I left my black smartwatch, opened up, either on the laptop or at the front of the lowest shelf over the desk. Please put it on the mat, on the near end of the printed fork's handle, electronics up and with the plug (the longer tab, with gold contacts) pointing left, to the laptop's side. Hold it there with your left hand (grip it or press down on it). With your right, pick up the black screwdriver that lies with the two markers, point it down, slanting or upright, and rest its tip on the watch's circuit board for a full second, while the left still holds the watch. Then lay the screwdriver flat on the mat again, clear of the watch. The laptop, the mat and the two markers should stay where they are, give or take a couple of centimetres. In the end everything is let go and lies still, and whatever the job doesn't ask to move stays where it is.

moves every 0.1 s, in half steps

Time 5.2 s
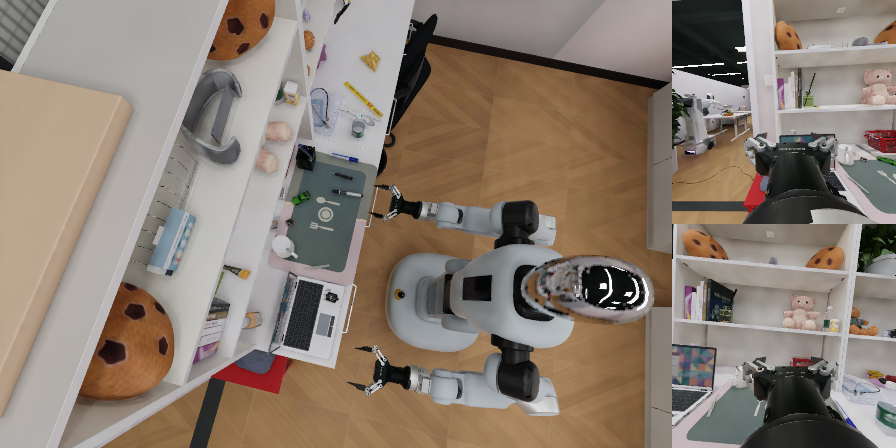C576 R531790348402493521521490597102e695795312 L511777196403502523523506597102e672794173

L495526516497504490460
L491554531494510482460
L486580549492516475465e449502426
L483602558489518467485e428508416
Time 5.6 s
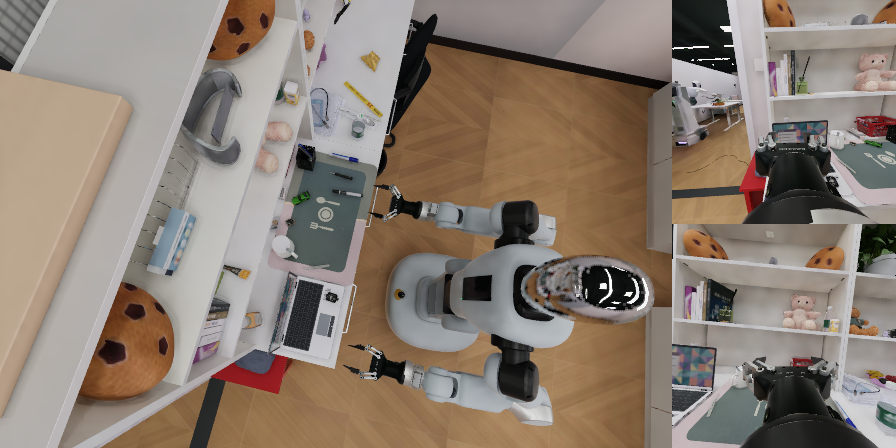C576 R531790348402493521521490597102e695795312 L508790203406518530531506595061e666795165

L481608564487520463495
L481606564489518465500
L481604564489518467500
L484608566489518467500e360478394
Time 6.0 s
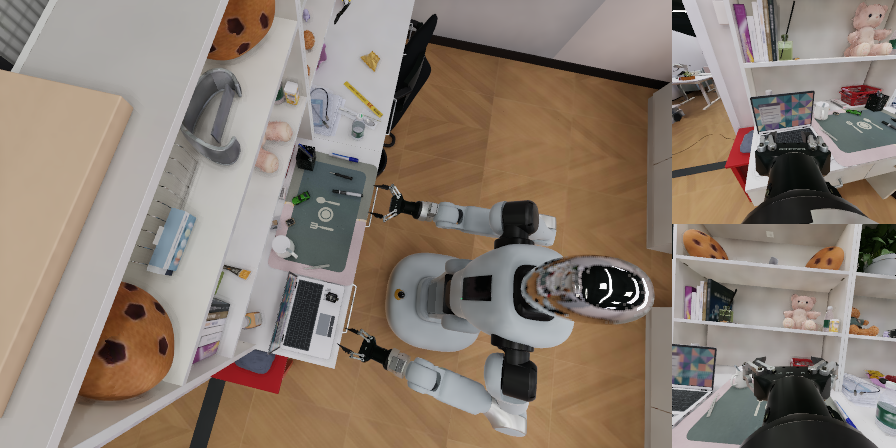C576 R531790348402493521521490597102e695795312 L505811217419543539545503589058e646800155

L484604568491510471500e345458379
L490610565488506473500
L497604581492500479500
L493598579493494487500e421540539
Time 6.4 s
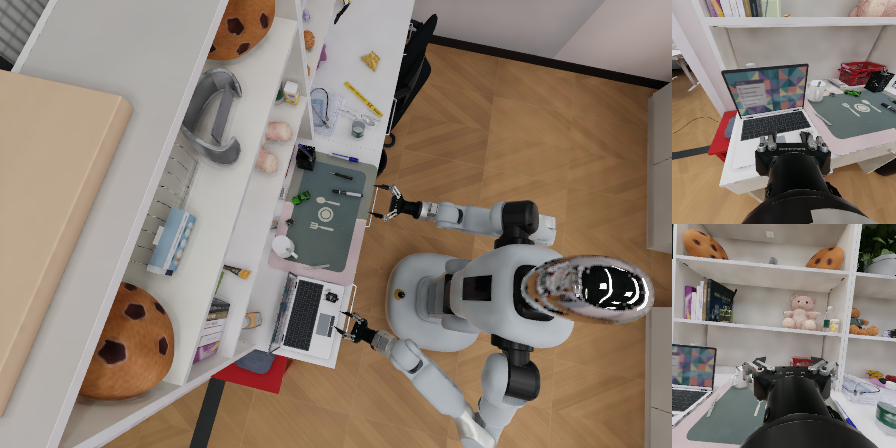C576 R531790348402493521521490597102e695795312 L502831231427558537546501589058e622798145

L502592588499486492500
L504586588500480496500
L510566571502484496500e480542570
L504544546500490498500e469516531
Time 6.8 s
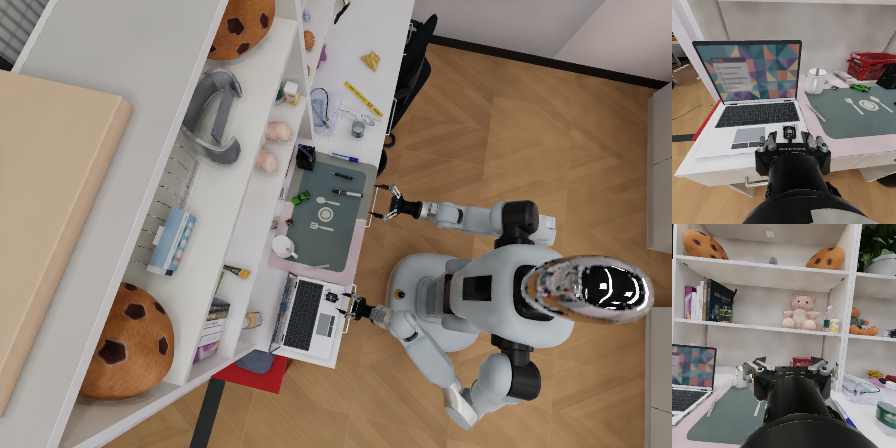C576 R531790348402493521521490597102e695795312 L503845246425560529536500593058e617808159

L497520514
L501508508
hold
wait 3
L488512503
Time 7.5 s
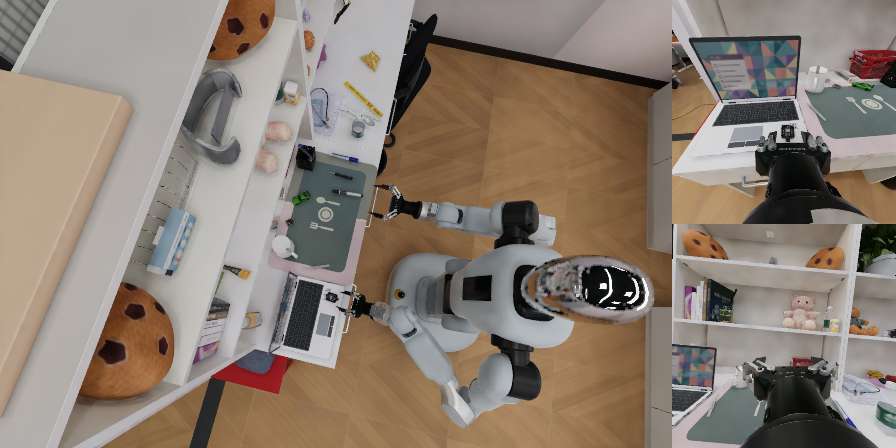C576 R531790348402493521521490597102e695795312 L503847248425560528535500594058e614808160

L476526506
L477534508500502500500e459490490
L480536506e456486482
L486528499
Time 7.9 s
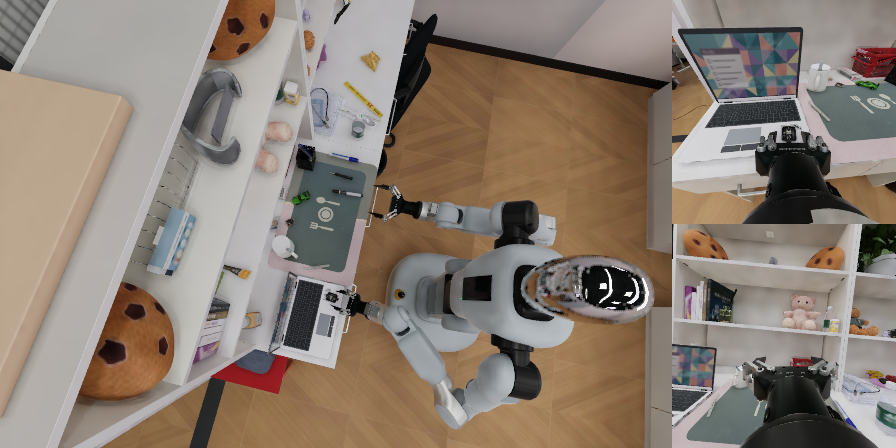C576 R531790348402493521521490597102e695795312 L498853249425559528535501594058e608807159

L494524503
L498516502
L498512502e477488486
L500506504e477488486
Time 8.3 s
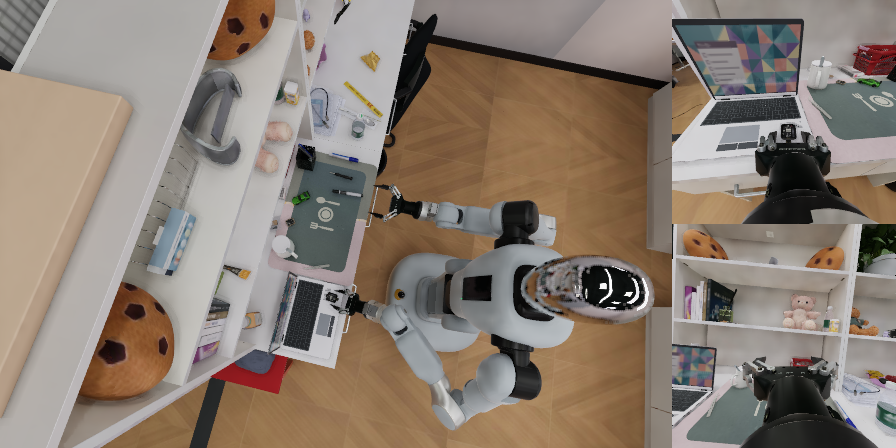C576 R531790348402493521521490597102e695795312 L498855249425560528535500594058e605807158

hold
hold
hold
hold
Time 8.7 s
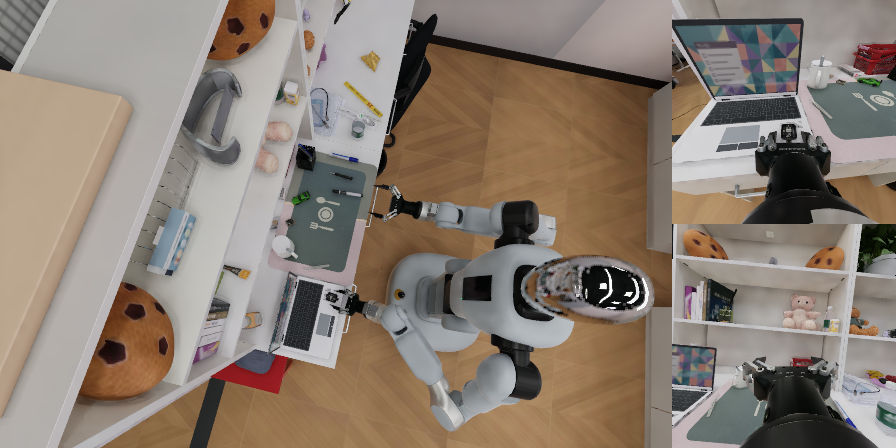C576 R531790348402493521521490597102e695795312 L498856249425560528535501594058e604806158

R500500500500500500460 L500502500500502498468
R500500500500500500460 L500500498500502498468
R500500500500500500460 L498498498500500500477
R500500500500500500464 L500498500500500500489
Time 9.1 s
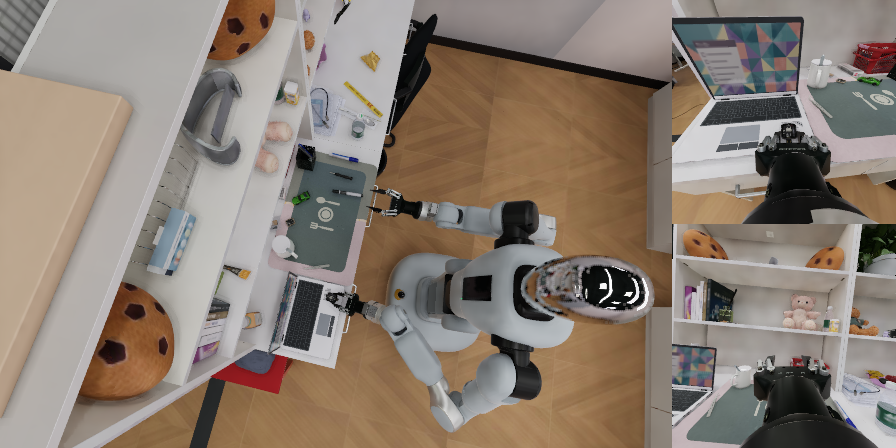C576 R531790348402493521521490597056e695795312 L498856249425560528536501593037e604806157

R500500500500500500476 L500500500500500500489
R500500500500500500487 L500500502500500500489
hold
hold
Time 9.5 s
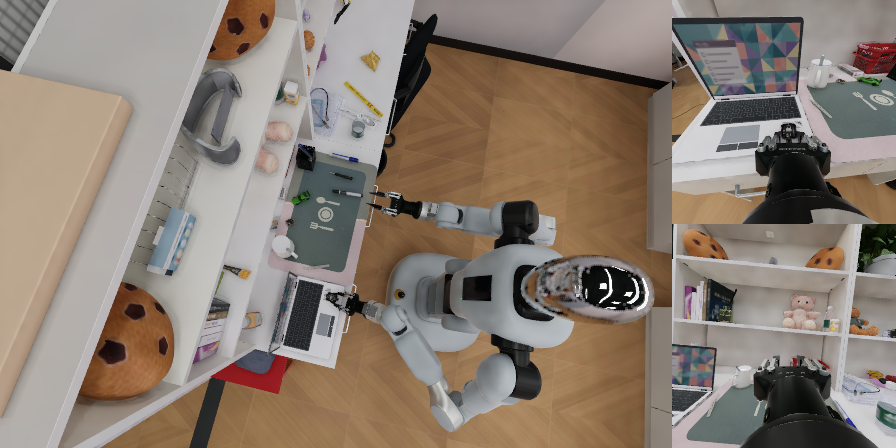C576 R531790348402493521521490597038e695795313 L498856249425560528536500593037e604806157

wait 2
R499514514498502496500
R498528528495502492500
R498544546495502488500e500492566
R497552556495504484500e499490582 Le481488488
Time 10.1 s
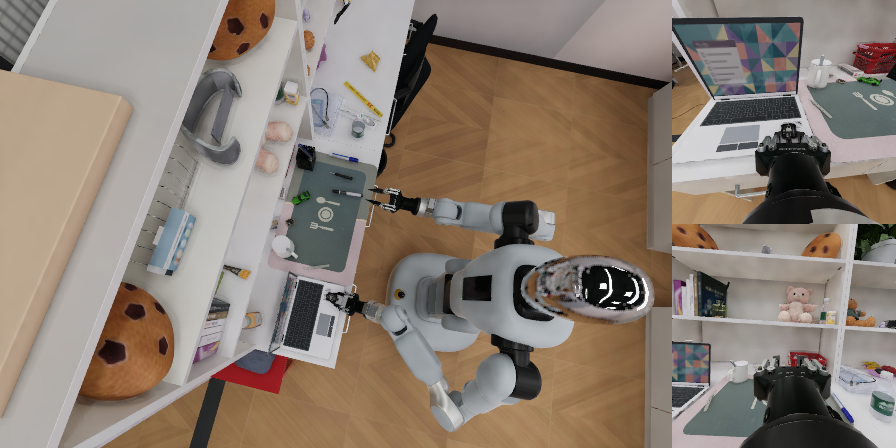C576 R531797355403500523523493597038e694795318 L498856249425560528536500593037e603805157

R495560557494504482500 L501476508500512500490e465470465
R495558559493504485500 L499452516500526500490
R497556560493504485500e486502541 L498450550502542502490
R497556562492504483500e486502543 L499468580502554502490
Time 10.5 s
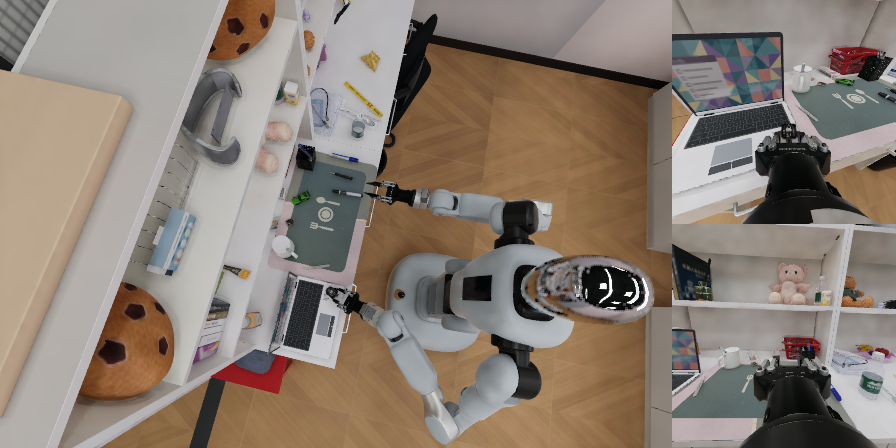C576 R530810366404513525524496597038e692795327 L497849258434560546557500582037e593798151

R495556561494504482500 L498490589500556500490e406448486
R495554563495504484500 L495500585498556500490e400450501
R495556563493504485500 L495504587498556500490
R497556562493506485500 L493506585498556500490
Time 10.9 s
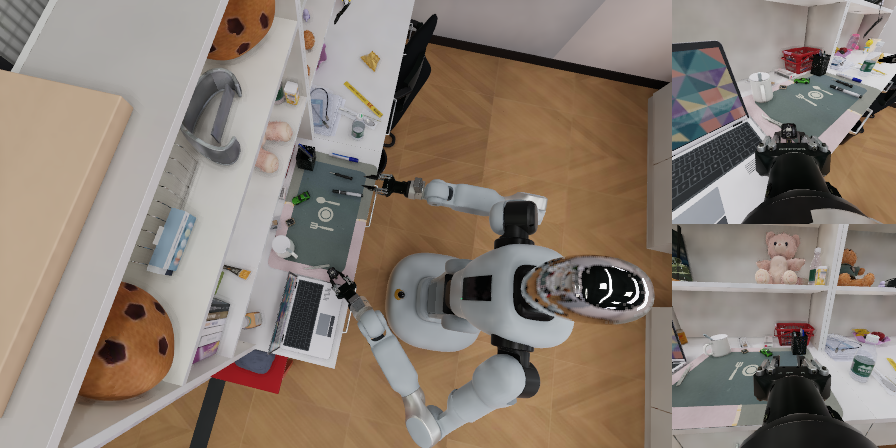C576 R529822378407525526527498596038e688797333 L496847278459559569586499551037e575790153

R493558559493506485500 L492506593498556500490
R491562555492504483500 L488508595498554502490
R486564549492504483500 L487510606498554500490
R484566548493504485500 L486516612498554500490
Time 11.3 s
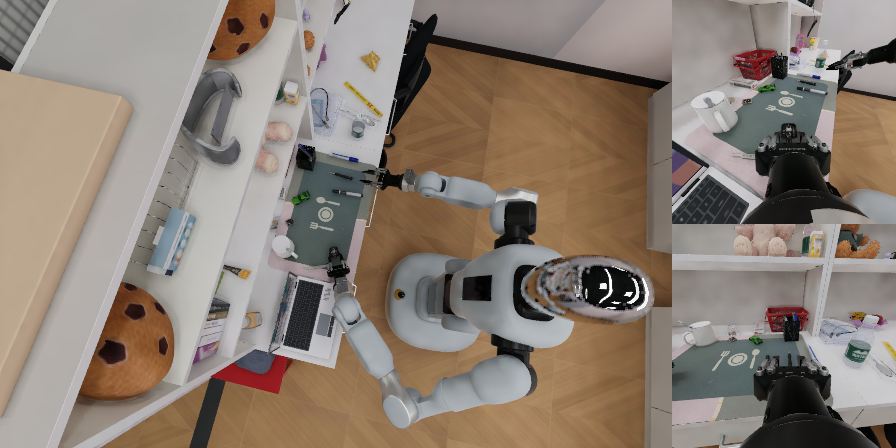C576 R528835388412538528530500595038e681799339 L496847303491559580599500511037e557784170

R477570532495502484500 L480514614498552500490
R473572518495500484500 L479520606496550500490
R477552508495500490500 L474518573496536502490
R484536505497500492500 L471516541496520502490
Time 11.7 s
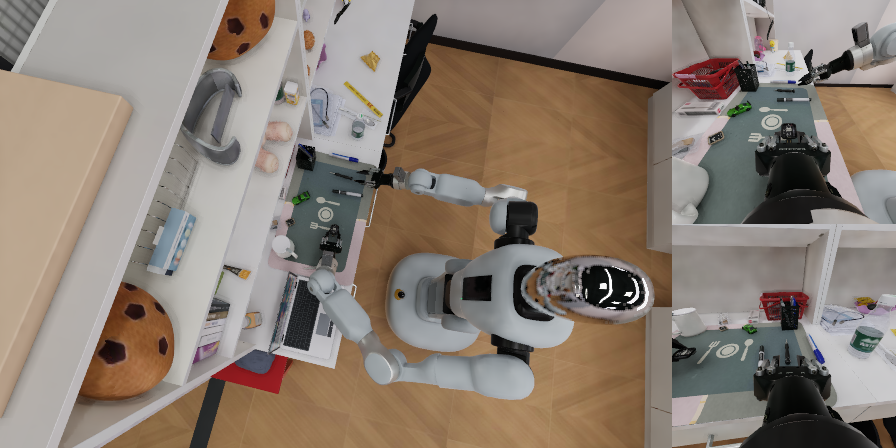C576 R523847392415546527530501595038e674802343 L496848326518559579597500478037e544778199

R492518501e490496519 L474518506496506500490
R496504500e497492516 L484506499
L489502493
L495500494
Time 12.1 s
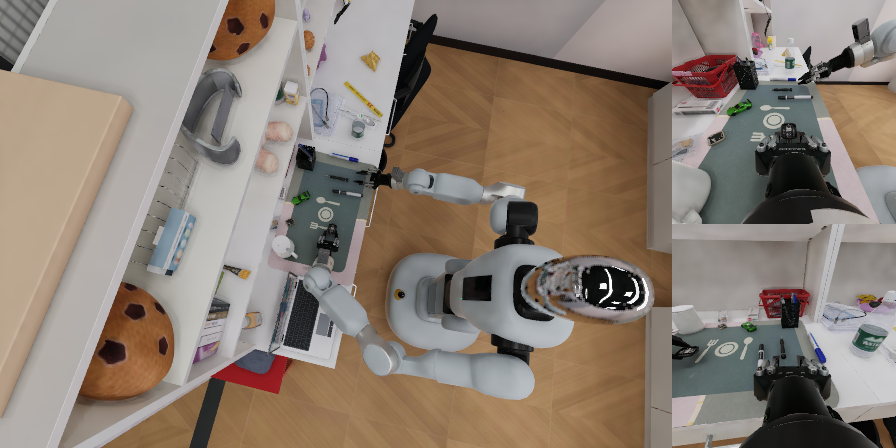C576 R523848392416548526530501595038e673802345 L494850327519560578597500476037e543776205

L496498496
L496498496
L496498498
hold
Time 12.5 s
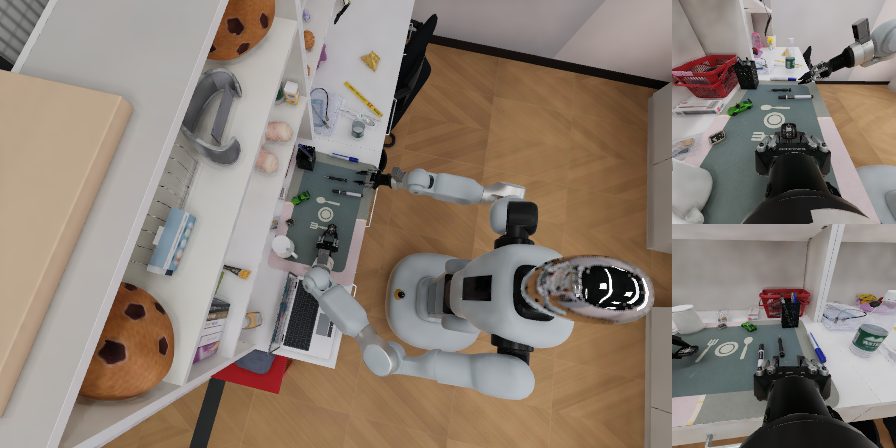C576 R523848392416548526530501595038e673802345 L493850327519560578597500476037e543776205

hold
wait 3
R470510503500494500500 L500512504
R442520503500488500500 L503526510
R424522507500486502500 L507534513
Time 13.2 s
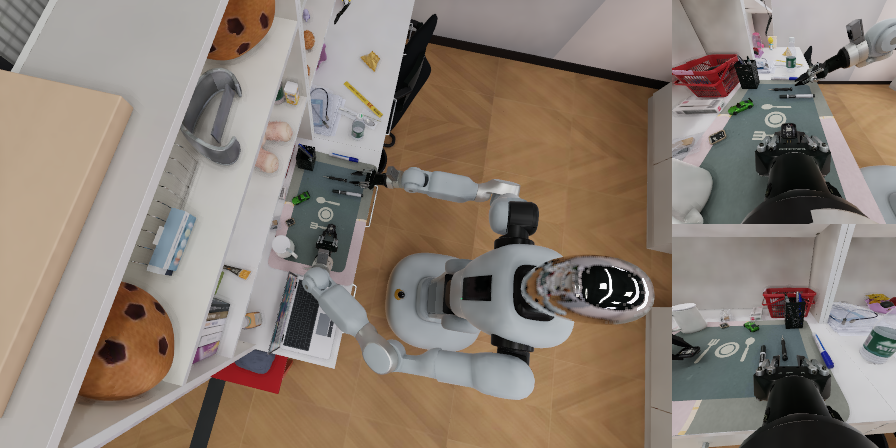C576 R515851392415547521525501597038e667803349 L493852328518560578597501476037e543776206

R424526507500486500500 L509536509
R442526505502490500500 L502530504
R460520505502494500500 L502524502
R480522502e477498514 L504518502
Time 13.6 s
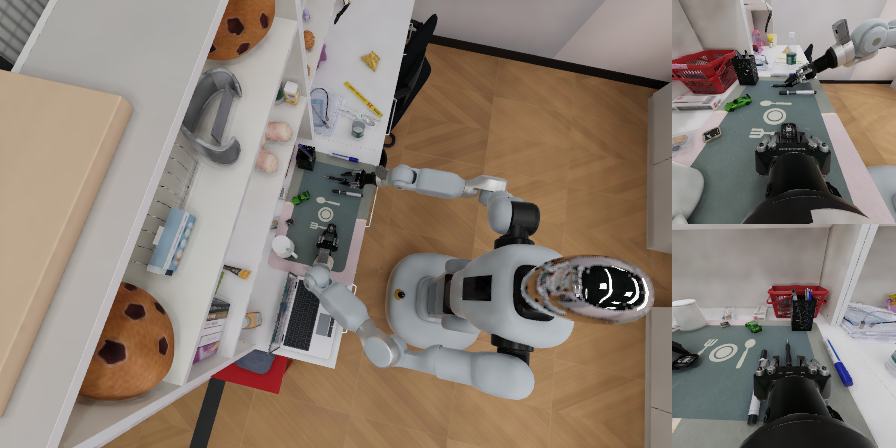C576 R505856392413547516519501598038e658804353 L493857329518560578597501477037e544778210

R486514503e487496511 L504514502
R494512503 L506510501
R496508500 L506506501
R496504502 L506504499
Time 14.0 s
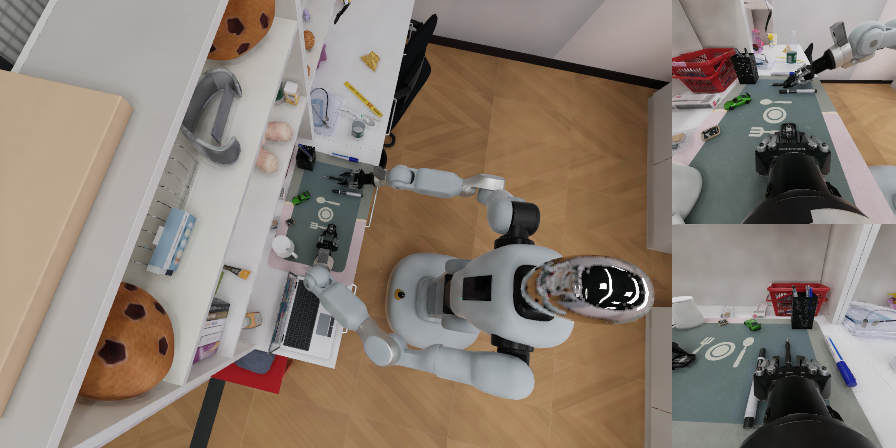C576 R504858392414548516519501598038e656804354 L493858329518560578597501477037e545778211

L506504501
L506504501
L506502501
hold
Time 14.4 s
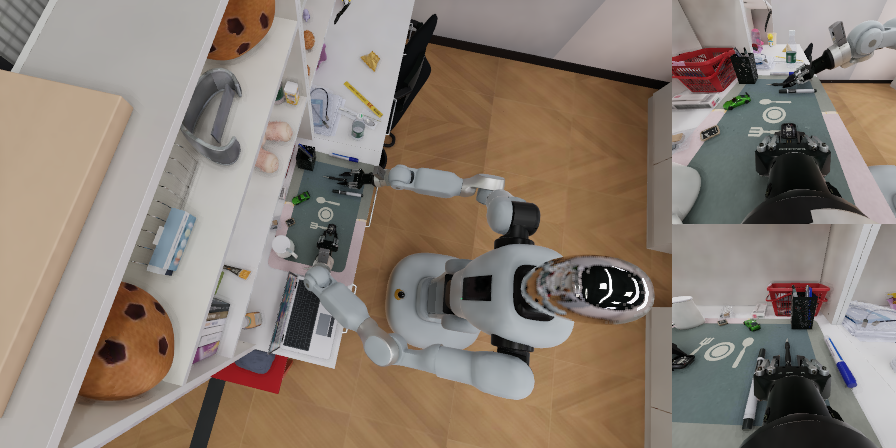C576 R504858393413547516519501598038e656804355 L493858329518560578597501477037e545778211

hold
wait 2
R500500498500500500461
R500500498500500500461 L500502500
R500500500500500500472
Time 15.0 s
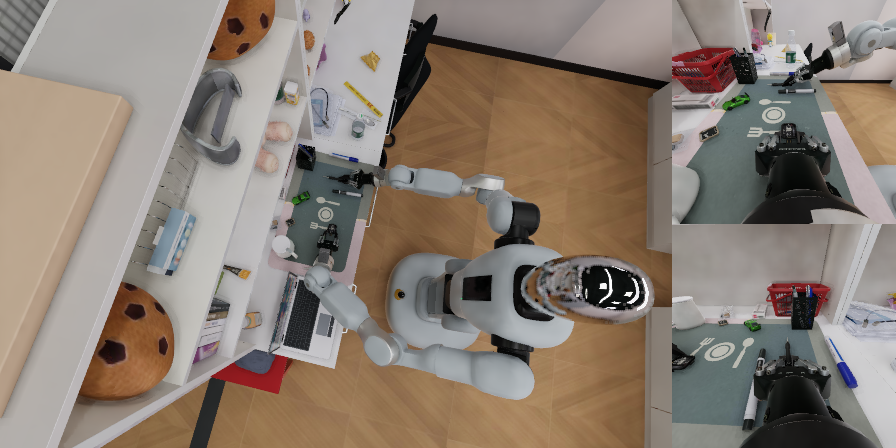C576 R504858393413547516519501598013e656804354 L494858329519560578597501476037e545778211

R500500500500500500487
R500500500500500500487
R500500500500500500487
R502468498488504497490
R502436498477508492490
R502418480465514489490
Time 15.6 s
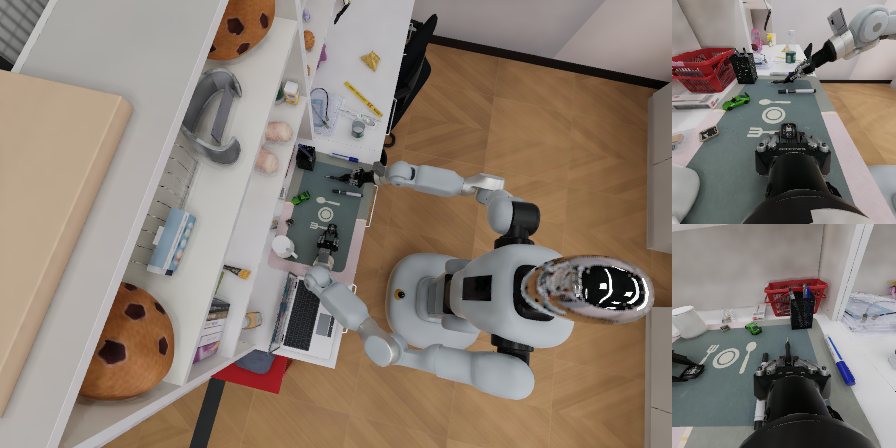C576 R505853391417555513523512596013e655803356 L494858329519560578597500476037e545778211

R503420462455518486490
R503440438449520486490e495448577
R510462435452518482490e495436587
R517480420448518478490e487456559
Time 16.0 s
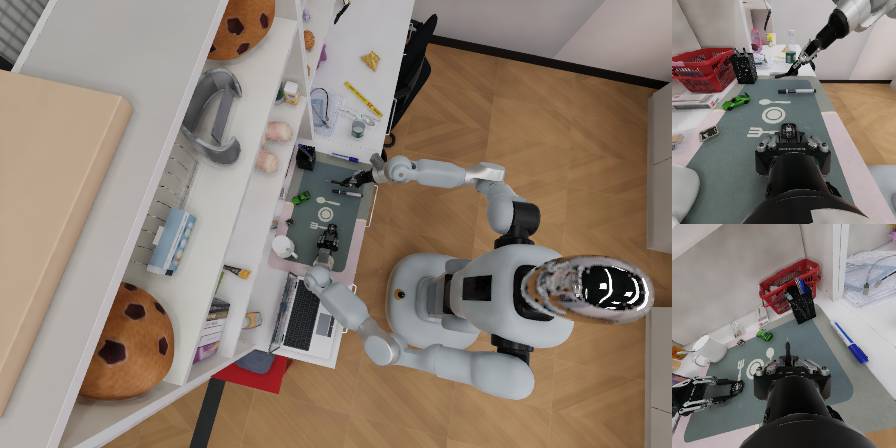C576 R508845379425566503540542581013e653798364 L494858329519560578597500476037e545778211

R517480420446518479490
R512476427450518482490
R510474429450520484490e480500506
R510474427448520484490e486486521
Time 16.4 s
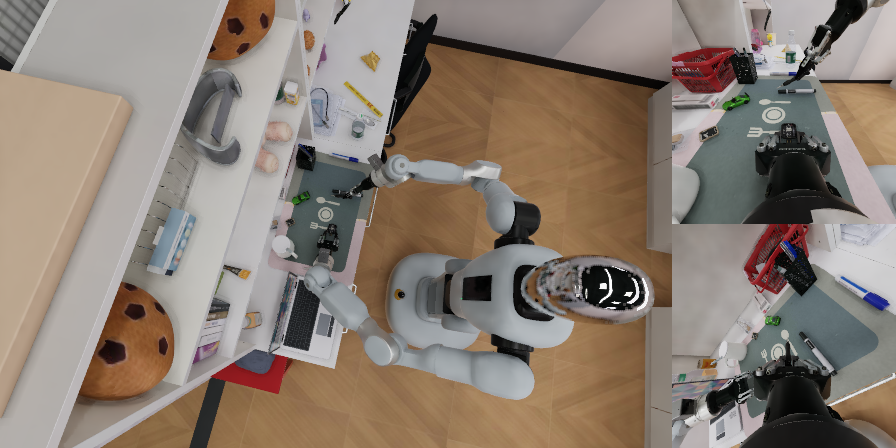C576 R512843362434574485557562553013e649797366 L494858329519560578597500476037e545778211

R514480435450518482490
R512484427450518482490
R507486419448520482490e486506497
R495496400450518482490e481518484
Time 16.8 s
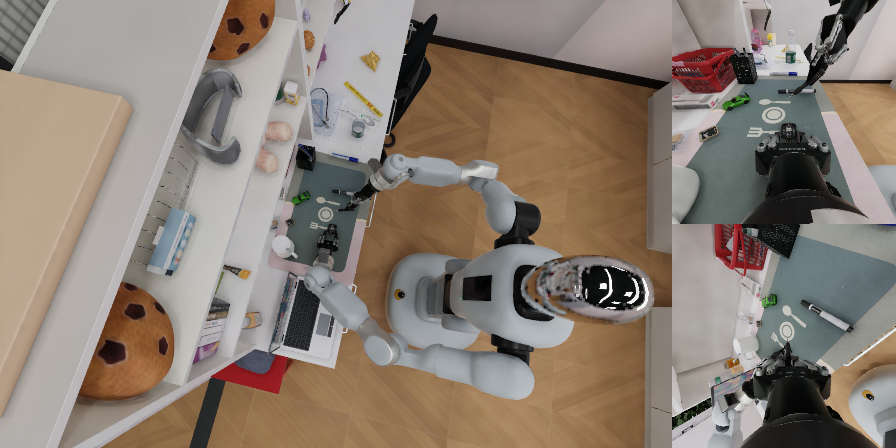C576 R514841344441573466571567520013e646798365 L494858329519560578597500476037e545778211

R490510390456516482490
R488510405469512489490 Le494490499
R490508435481506494490 Le494490499
R493502470492502499490e492520475 L498502496
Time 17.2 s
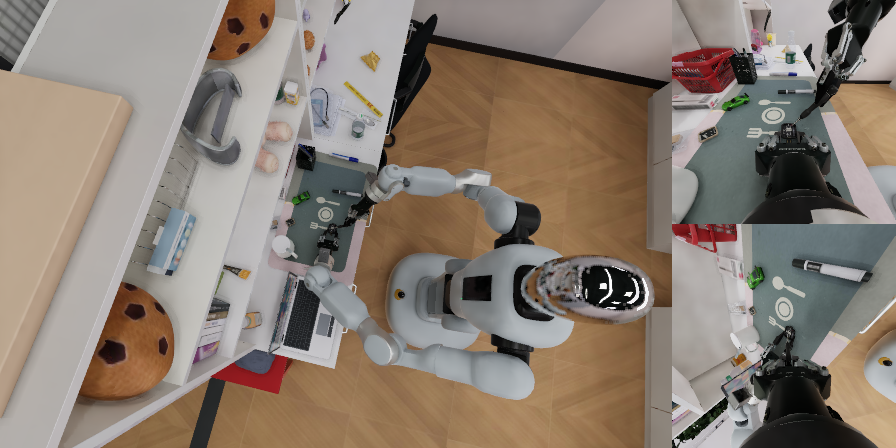C576 R513843327443570456577564502013e643803359 L494858329519560578597500476037e544777211

R497500488e496512482 L498502496
hold
hold
hold
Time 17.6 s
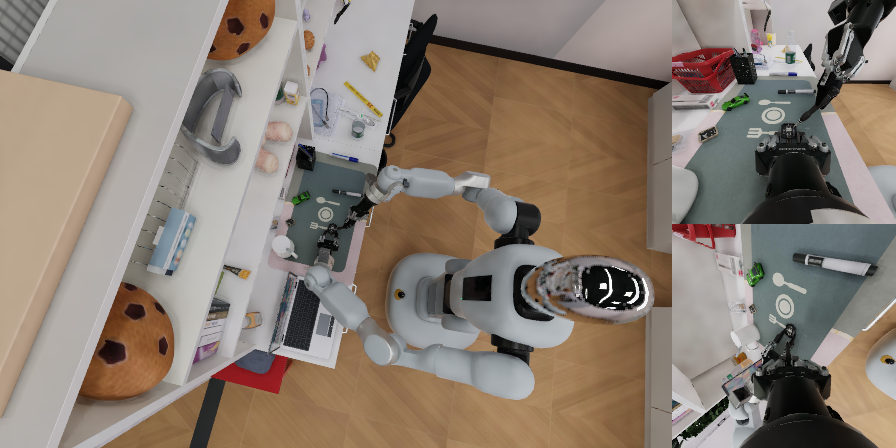C576 R512843327443569456577564501013e642804358 L494858329519560578597500476037e544777211

hold
hold
hold
R498506500
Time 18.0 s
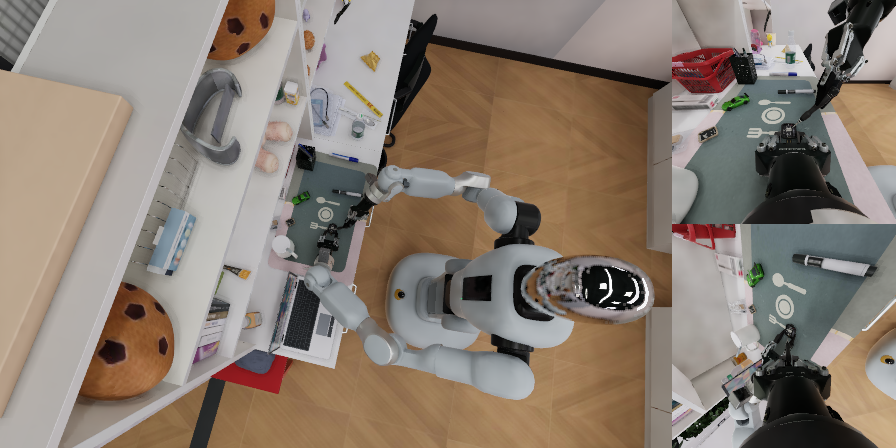C576 R512843327443569456577564501013e642804357 L494858329519560578597500476037e544777211

R494512501
R490518501
R488520499
R490516499e490512483
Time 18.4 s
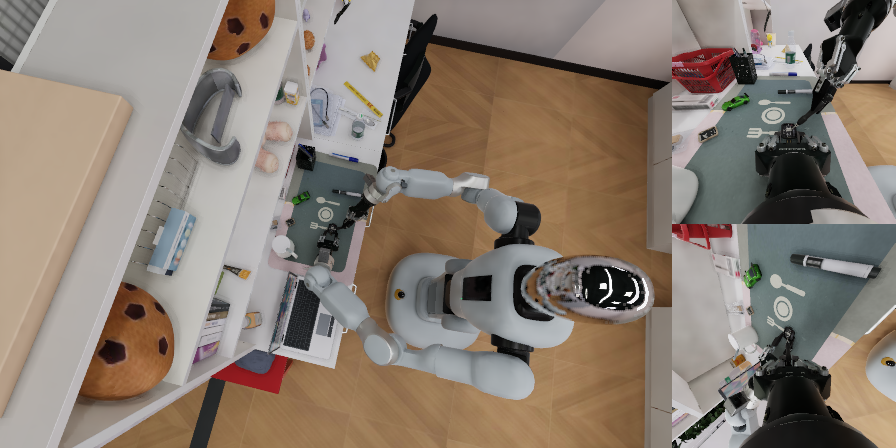C576 R511847327443569456577564501013e641805356 L494858329519560578597500476037e544777211

R494512499e492512483
R496506498
R496504502
hold
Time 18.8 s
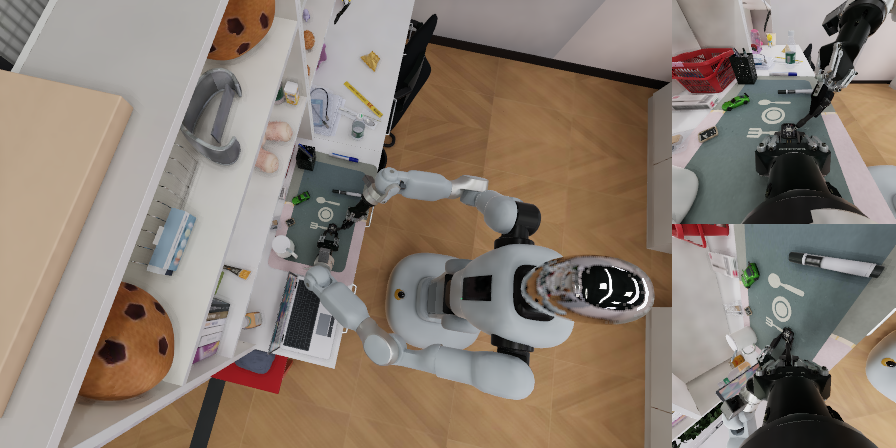C576 R511848327443569456577564501013e641807354 L494858329519560578597500476037e544777211

hold
hold
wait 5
R500504498
R498508498
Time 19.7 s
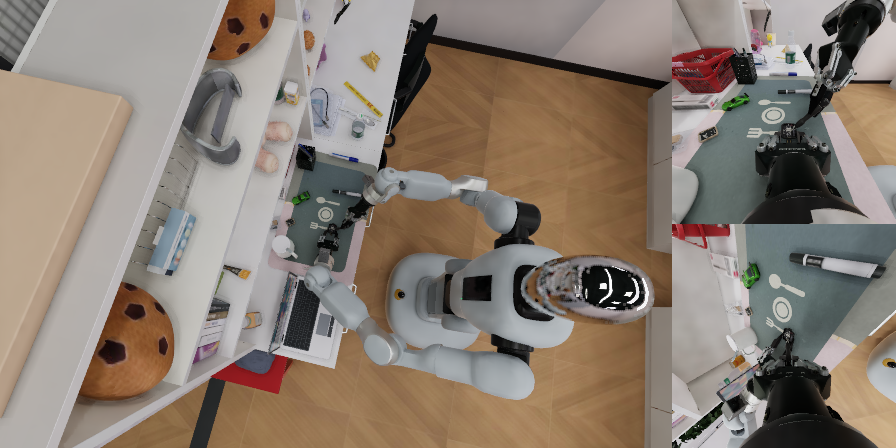C576 R510849327443569456577564501013e640807354 L494858329519560578597500476037e544777211

R500508498
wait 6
R502504500
R502506500
R502506500
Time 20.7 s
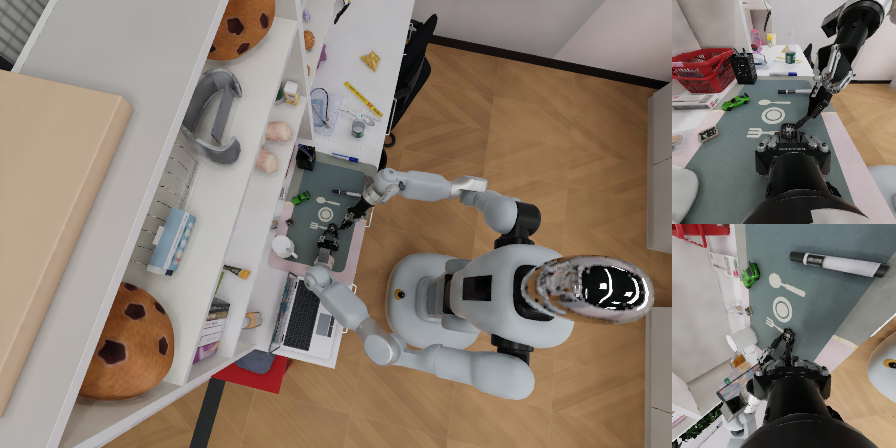C576 R510849327442569456576565501013e640807354 L494858329519560578597500476037e544777211

R502506502
R504506502
R504506502
R504506502
R504504502
R504504502
R502504500
R502504500
R502504500
R502504500
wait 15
R509476509502498500490
R516448519506498501490
R516440569521492510490
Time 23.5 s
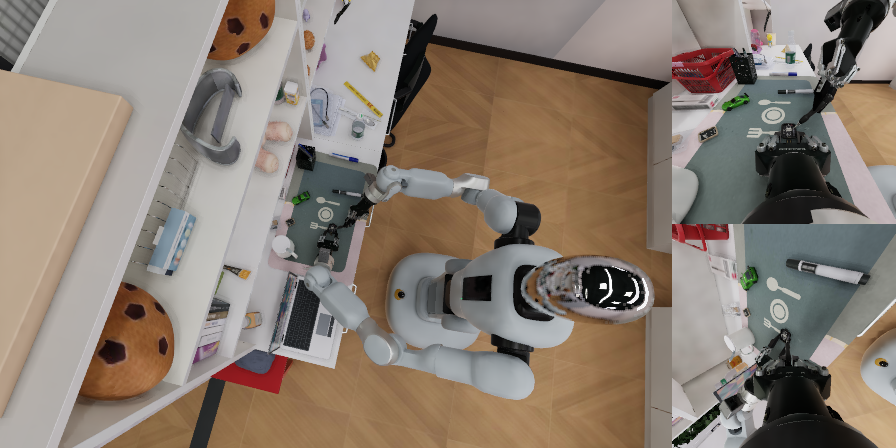C576 R514846331445572458577563505013e642805357 L494858329519560578597500476037e544777211

R511436603534486519490
R504462614544484520490
R494478597546482522490
R486492575546480522490e523448552
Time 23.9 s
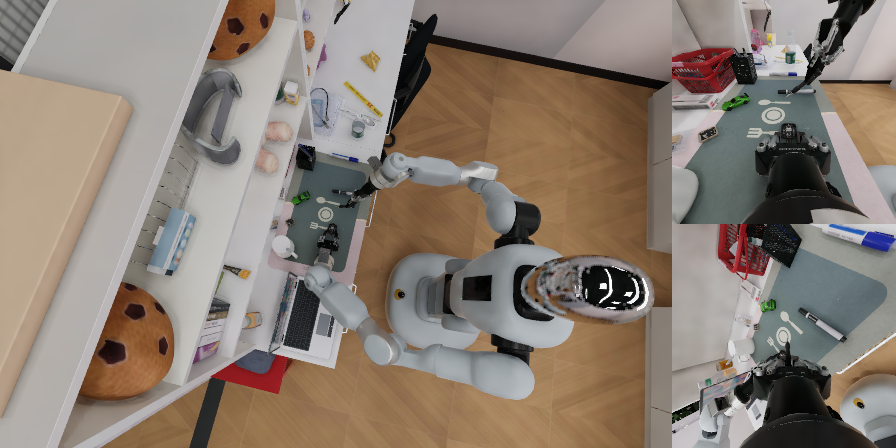C576 R514842353439575474567566534013e647797366 L494858329519560578597500476037e544777211

R482498566548480522490e521442556
R485504558548478518490
R484504552546478518490
R481502554546480520490e516446543
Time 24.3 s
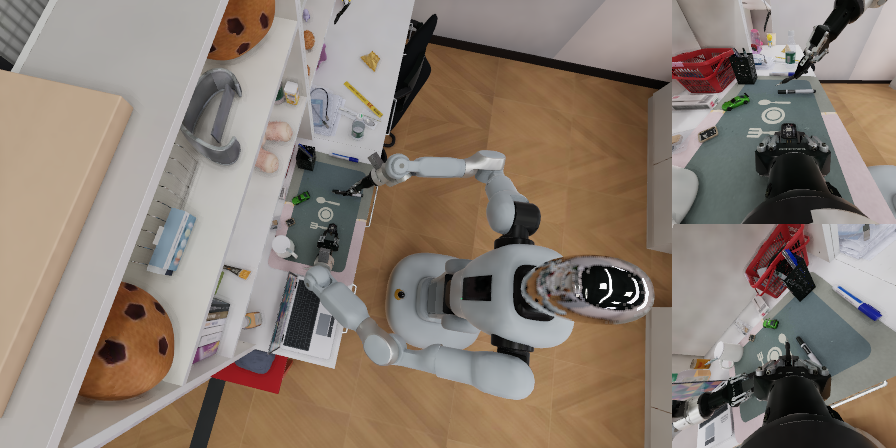C576 R510843369432573493552556565013e651788374 L494858329519560578597500476037e544777211

R482504552546480520490e514432551
R485508558548478518490
R485510554546478516490
R485510556546480516490e502462524
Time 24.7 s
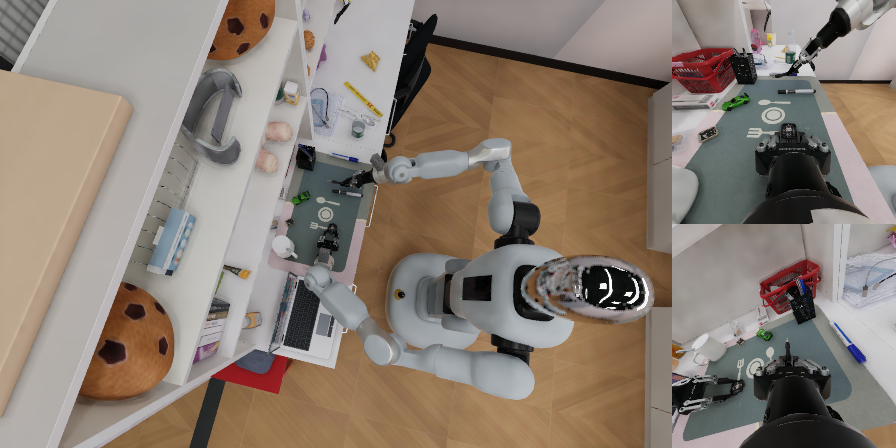C576 R507845383423564507536533587013e653779380 L494858329519560578597500476037e544777211

R485508556546480518490e500468520
R488524545546480516490
R489538535542480516490
R491542513529484512490
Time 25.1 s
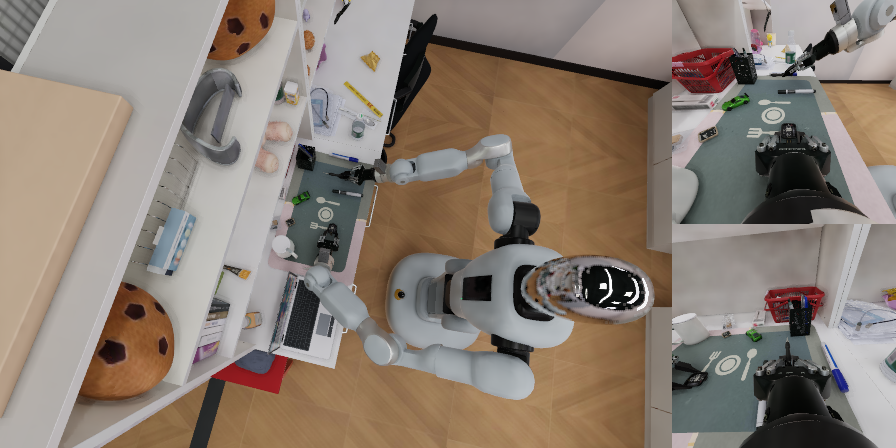C576 R505849393415550516522506597013e653777382 L494858329519560578597500476037e544777211

R494540501519490506490
R491516489506494505490
R491500489
R489486493
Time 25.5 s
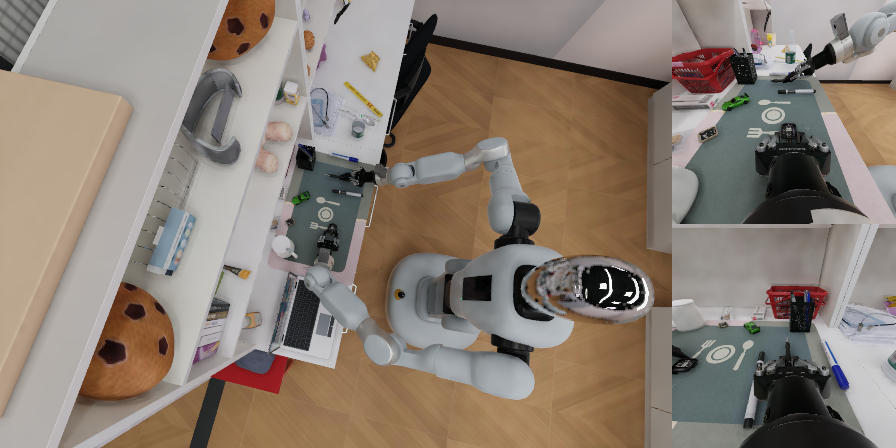C576 R505854393414548517519500598013e653779381 L494858329519560578597500476037e544777211

R489486493
R489486491
R489486491
R492488495
R494494497
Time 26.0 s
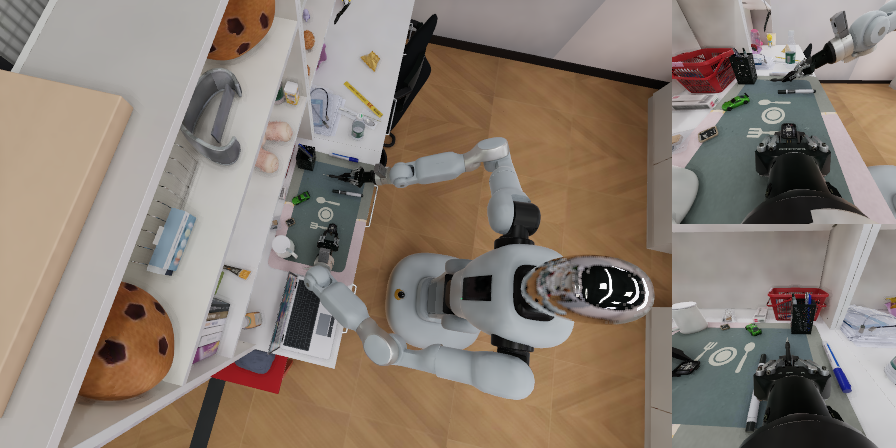C576 R504853393413547516518501598013e653779381 L494858329519560578597500476037e544777211

R498498498
hold
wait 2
R500510500 L500500500
R500520500 L500498500
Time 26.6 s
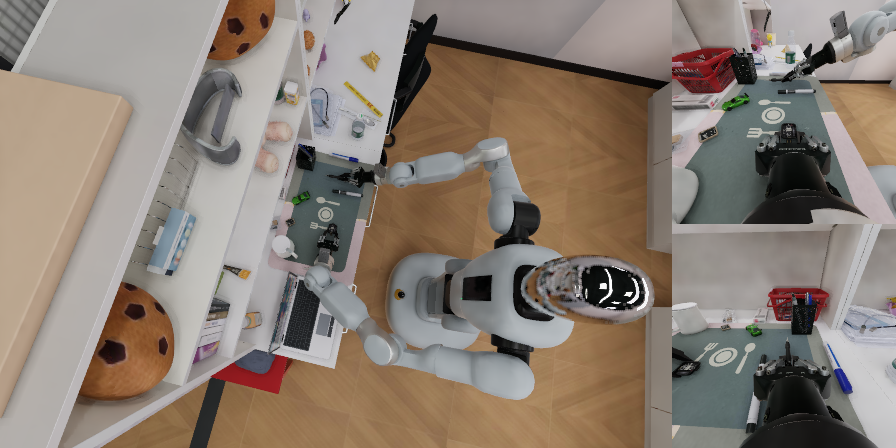C576 R504853392413547515518501598013e652779381 L494858329519560578597500476037e544777211

R500524500
R500522500
R500516500
R500514500
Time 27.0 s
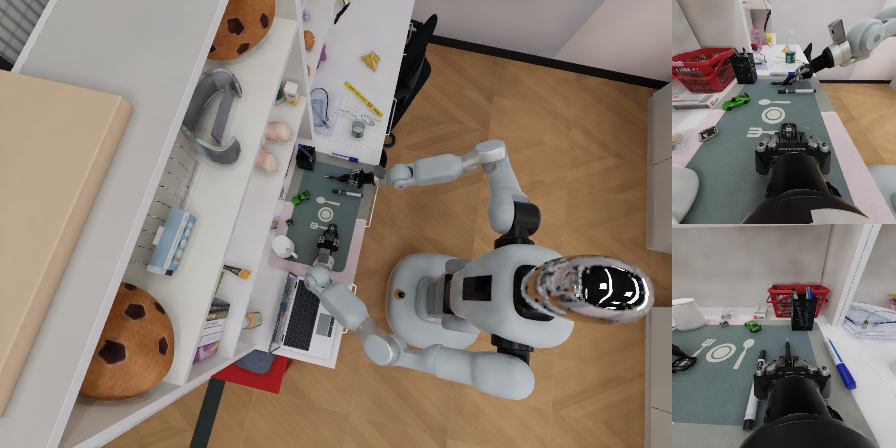C576 R504857392413547515518501598013e652781379 L494858329519560578597500476037e544777211

R500508500
hold
hold
hold
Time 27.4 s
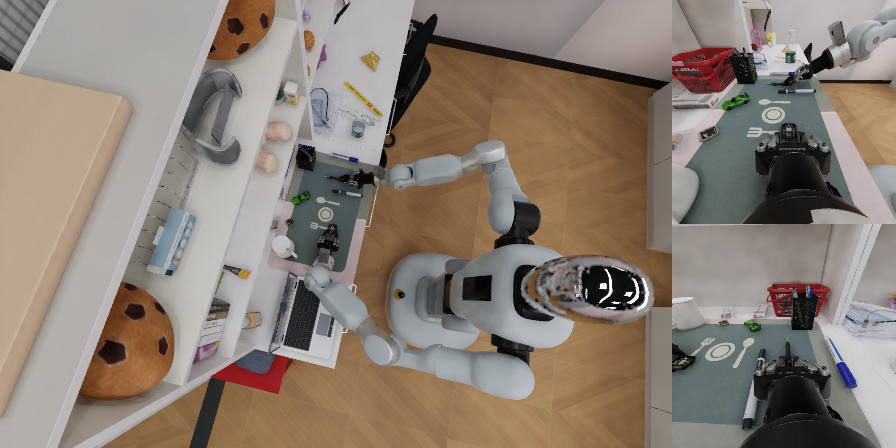C576 R504858393413547515518501598013e652782379 L494858329519560578597500476037e544777211

R500500500500500500525 L500498502500500500521
R500500500500500500525 L500498502500500500521
R500500500500500500521 L500498502500500500517
R500500500500500500507 L498498502502500500506
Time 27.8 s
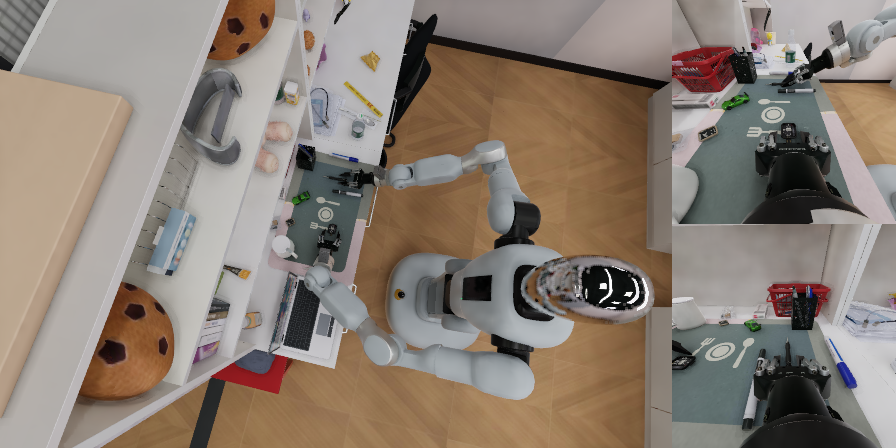C576 R504858393413547515518501598036e652781379 L494858329519560578597500476056e544777211

R510484497
R522466494 L500496502
R545454492 L502476498
R561452487 L499456490
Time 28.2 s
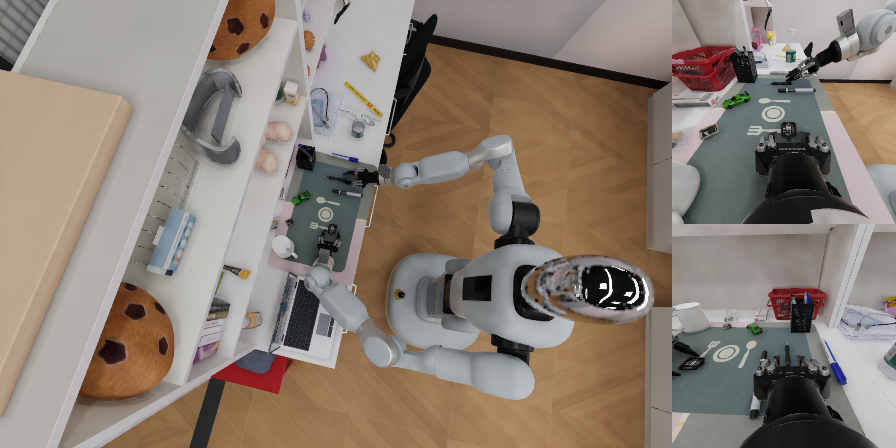C576 R510851392413547516519501598037e656774382 L493857327519561577597499477057e543776208

R571460482 L494428476
R571462482 L495414470
R555476485 L497414462
R537484489e519460508 L499418462
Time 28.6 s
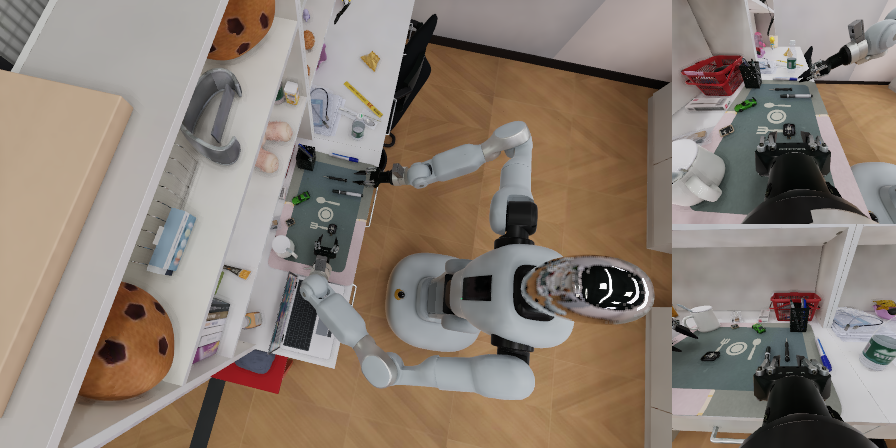C576 R521844389413547516518501598037e663761387 L491844318518561577597500478057e541772196

R520494494e512484501 L502436474
R506498497 L503452486
L508474497
L504484504
